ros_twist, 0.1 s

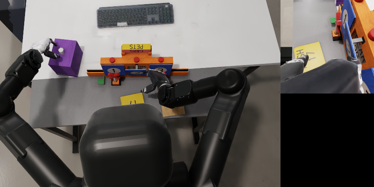R 429 -38 148, 7 68 -73, 99 -12 -1, 77, tips -22 72 170, -24 160 175, -27 102 120, -46 104 116, -64 103 111. L 585 354 161, 13 -37 -92, 94 34 -1, 51, tips -6 82 167, -6 149 177, 7 100 122, 26 105 118, 44 108 116. Camera 55 -34 1146, 31 1 -95, -2 -100 -2

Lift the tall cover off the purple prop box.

right_twist: {linear: {x: 0.033, y: 0.005, z: 0.009}, angular: {x: -0.11, y: -0.03, z: 0.05}}
right_gripper: {position: 0.074}
right_thumb: {thumb_x: 0.000, thumb_y: 0.000, thumb_z: 0.000}
right_index: {index_x: 0.000, index_y: 0.000, index_z: 0.000}
right_middle: {middle_x: 0.000, middle_y: 0.000, middle_z: 0.000}
right_ring: {ring_x: 0.000, ring_y: 0.000, ring_z: 0.000}
right_little: {little_x: 0.000, little_y: 0.000, little_z: 0.000}
left_twist: {linear: {x: -0.007, y: 0.005, z: -0.009}, angular: {x: 0.00, y: 0.00, z: 0.00}}
left_gripper: {position: 0.048}
left_thumb: {thumb_x: 0.000, thumb_y: 0.000, thumb_z: 0.000}
left_index: {index_x: 0.000, index_y: 0.000, index_z: 0.000}
left_middle: {middle_x: 0.000, middle_y: 0.000, middle_z: 0.000}
left_ring: {ring_x: 0.000, ring_y: 0.000, ring_z: 0.000}
left_little: {little_x: 0.000, little_y: 0.000, little_z: 0.000}
